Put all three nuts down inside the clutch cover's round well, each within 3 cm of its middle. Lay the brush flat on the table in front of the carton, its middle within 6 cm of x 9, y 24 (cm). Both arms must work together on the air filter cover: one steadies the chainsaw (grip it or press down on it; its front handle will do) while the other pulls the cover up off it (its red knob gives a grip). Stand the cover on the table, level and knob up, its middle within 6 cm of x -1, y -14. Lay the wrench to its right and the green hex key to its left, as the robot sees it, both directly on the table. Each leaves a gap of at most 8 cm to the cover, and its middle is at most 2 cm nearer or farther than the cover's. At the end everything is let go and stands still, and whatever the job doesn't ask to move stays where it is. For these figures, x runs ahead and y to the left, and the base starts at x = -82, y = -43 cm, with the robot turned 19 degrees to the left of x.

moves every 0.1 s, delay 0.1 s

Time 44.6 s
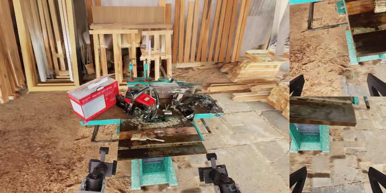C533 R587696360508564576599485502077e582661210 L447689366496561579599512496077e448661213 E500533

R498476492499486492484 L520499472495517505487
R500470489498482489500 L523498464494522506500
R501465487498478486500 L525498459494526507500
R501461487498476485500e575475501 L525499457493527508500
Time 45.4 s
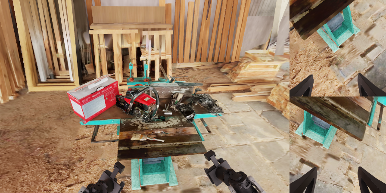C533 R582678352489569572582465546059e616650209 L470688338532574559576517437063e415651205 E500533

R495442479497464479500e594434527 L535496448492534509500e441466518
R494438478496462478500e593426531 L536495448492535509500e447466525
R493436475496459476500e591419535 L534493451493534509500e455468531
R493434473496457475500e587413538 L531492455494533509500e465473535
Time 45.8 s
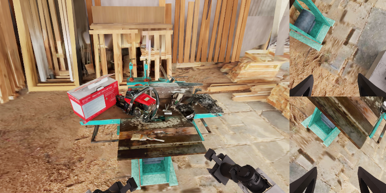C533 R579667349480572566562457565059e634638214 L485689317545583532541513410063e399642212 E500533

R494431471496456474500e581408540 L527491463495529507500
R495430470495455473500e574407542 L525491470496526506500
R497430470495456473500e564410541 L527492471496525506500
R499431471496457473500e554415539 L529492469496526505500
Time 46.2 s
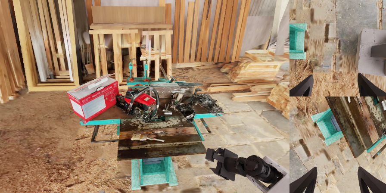C533 R575654343471578556531452582059e649623222 L498689299545589505500505400063e392635224 E500533

R502437475497462475500e542427534 L524491476497522504500
R505445479498468479500e531440528 L520492483498517503500
R506458486499477484500e520457520 L514493492499511502500
R505470493500486489500e512473513 L513495493499508501500
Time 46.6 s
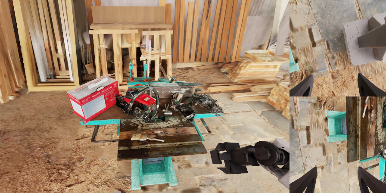C533 R574638336470586541489454588059e659608230 L505687289540591489474499403063e393635234 E500533

R503484500501495495500 L507497498501504500500e506504503
R499495501 L503498500e504503498
R498502498
L501499498
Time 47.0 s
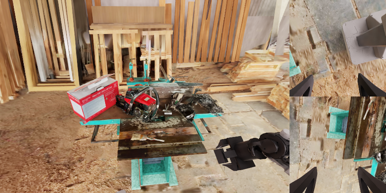C533 R575634336472587541483453587059e661602233 L506686289539591488472500404063e394635236 E500533

L501499499
L501499499
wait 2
B505500501
B510500502
B515500502
B518501502
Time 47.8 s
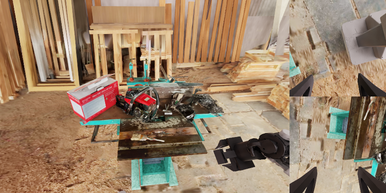C533 R575634337472587541483453587059e661603235 L506686289539591488471500404063e394636236 E500533

B520501502
B520501502
B520501501
B520501501
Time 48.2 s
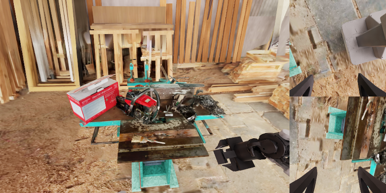C534 R575628338472587541482453587059e663597237 L508681290539591489472500404063e396630236 E500533

B520501502
B520501502
B520502502
B520502502
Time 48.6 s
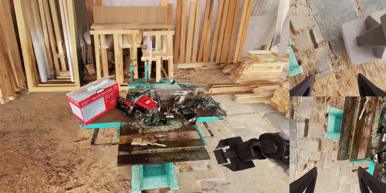C534 R573630342471587541482453587059e661598241 L506682294539591489473500404063e394631239 E500533

B520502502
B520502502
B520502502
B520502501
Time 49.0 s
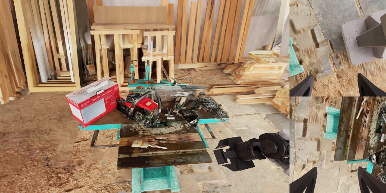C533 R574628337472587541482453587059e662597235 L506681289539591488472500404063e395630236 E500533

B520502501
B520502502
B520502502
B520502502
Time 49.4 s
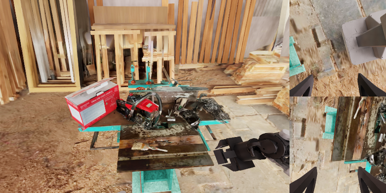C533 R573627336472587541483453587059e660595233 L505679288539591488471500404063e393628236 E500533

B520502502
B520502502
B520502502
B520502502
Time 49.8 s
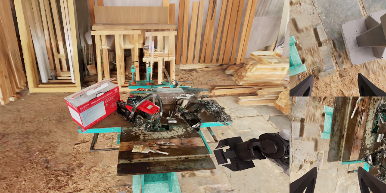C534 R573630335472587541482453587059e660599233 L505682287539591488472500404063e393631234 E500533

B520502502
B520502502
B520502502
B520502501
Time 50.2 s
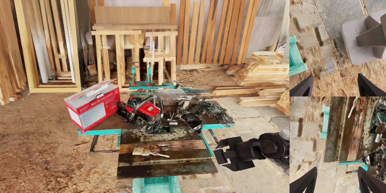C533 R574629336472587541482453587059e661598234 L506682289539591488471500404063e394631235 E500533

B520502501
B520502501
B520502502
B520502502
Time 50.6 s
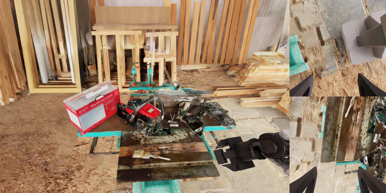C534 R574630342472587541482453587059e662599240 L507682294539591488472500404063e395631241 E500533

B520502502
B520502502
B520502502
B520502502
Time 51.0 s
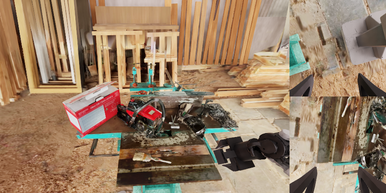C533 R573631338472587541482453587059e661599236 L505683290539591488472500404063e394632237 E500533

B520502502
B520502502
B520502502
B520502501
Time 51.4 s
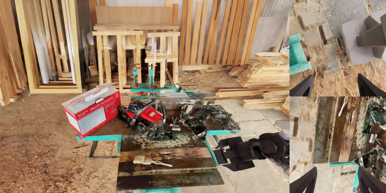C534 R579627338471587541481453587059e667596237 L512679289539591489473500404063e400628235 E500533

B520502501
B520502502
B520502502
B520502502
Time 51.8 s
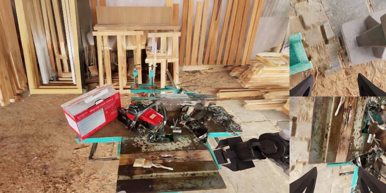C534 R572628335472587541483453587059e659597233 L504681288539591488471500404063e392630235 E500533

B520502502
B520502502
B520502502
B520502502
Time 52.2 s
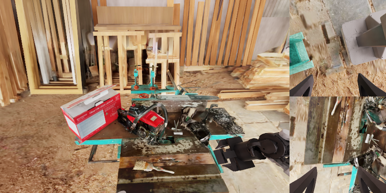C534 R576628336472587541482453587059e663597234 L508680288539591488472500404063e396629234 E500533

B520502502
B520502501
B520502501
B520502502
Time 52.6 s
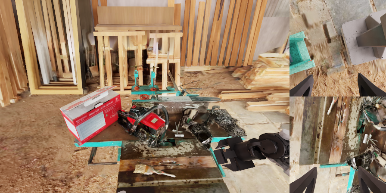C534 R573630338472587541482453587059e661598236 L505682289539591488472500404063e394631235 E500533

B520502502
B520502502
B520501502
B520501502
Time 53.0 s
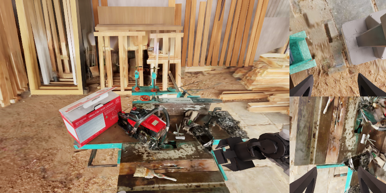C534 R574630335472587541482453587059e662599233 L507682287539591488472500404063e395632233 E500533

B520502502
B520502502
B521502501
B521502502
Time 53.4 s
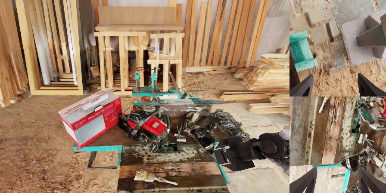C534 R575631337472587541482453587059e663599235 L507683289539591488472500404063e396632234 E500533

B521502502
B520502502
B520502502
B520502502
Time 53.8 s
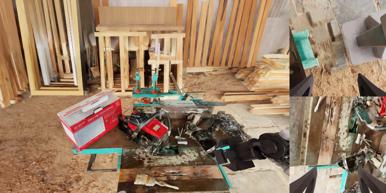C533 R571631338472587541482453587059e658600236 L503684290539591488472500404063e391633236 E500533

B520502502
B520502502
B520502501
B520502501
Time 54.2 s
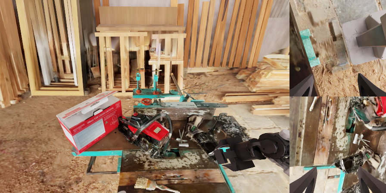C534 R574628336472587541482453587059e662597234 L507681287539591488472500404063e395630233 E500533

B520502502
B520502502
B520502502
B520502502
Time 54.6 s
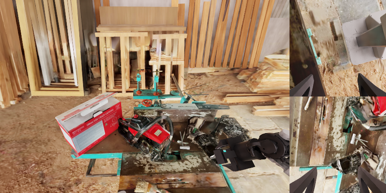C534 R574629336472587541482453587059e662598235 L506682288539591488472500404063e395631234 E500533

B520502502
B520502502
B520502501
B520502501
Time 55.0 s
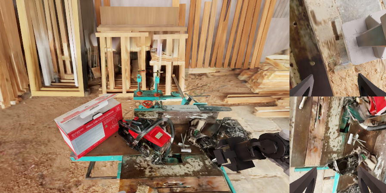C533 R574629337472587541483453587059e661598235 L506682290539591488471500404063e394631237 E500533

B520502502
B520502502
B520502502
B520502502
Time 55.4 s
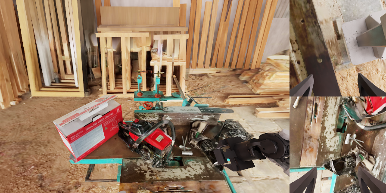C534 R575632333472587541482453587059e662601231 L507684285539591488472500404063e395633231 E500533

B520502502
B520502502
B520502502
B520501502
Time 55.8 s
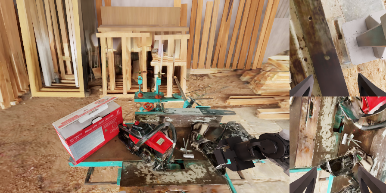C534 R571627335472587541482453587059e658596232 L503679287539591488471500404063e391629234 E500533

B520501501
B520502501
B520502502
B521502502
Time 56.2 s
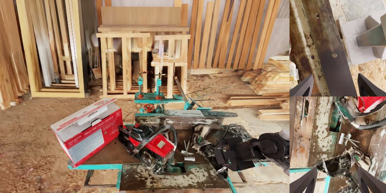C534 R575627335472587541482453587059e663596233 L508680286539591489472500404063e396629232 E500533

B521502502
B521502502
B520502502
B520502502
